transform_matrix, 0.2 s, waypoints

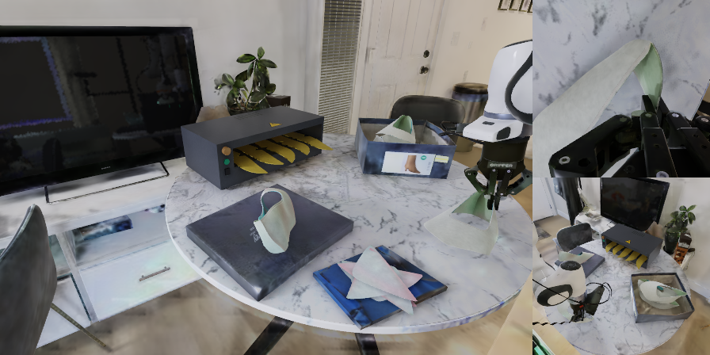R 251 -142 80, -13 -4 -99, -91 -40 14, 6. Camera 144 627 445, 69 -56 -45, -64 -77 -2
matrix: 0.400 -0.907 -0.131 0.251 -0.916 -0.399 -0.038 -0.142 -0.018 0.135 -0.991 0.080; gripper: 0.006

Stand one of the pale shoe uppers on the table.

matrix: 0.412 -0.905 -0.108 0.254 -0.911 -0.410 -0.037 -0.142 -0.011 0.114 -0.993 0.072; gripper: 0.000
